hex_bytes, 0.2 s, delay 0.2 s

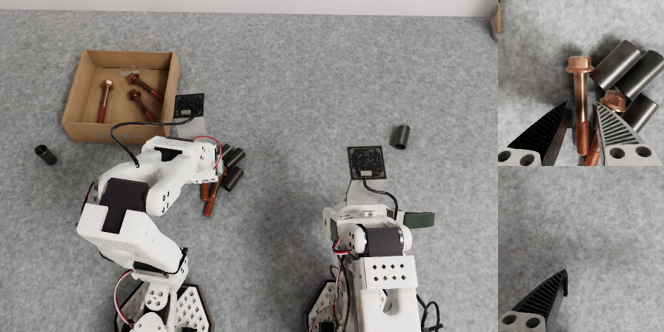R 124 521 182, -2 88 48, 100 2 1, 111. L -68 546 255, 5 96 26, 100 -6 4, 15. Camera 566, -1 90 44, 100 2 0

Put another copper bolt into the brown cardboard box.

8008008008008008000008018087F87FB80280FFFF
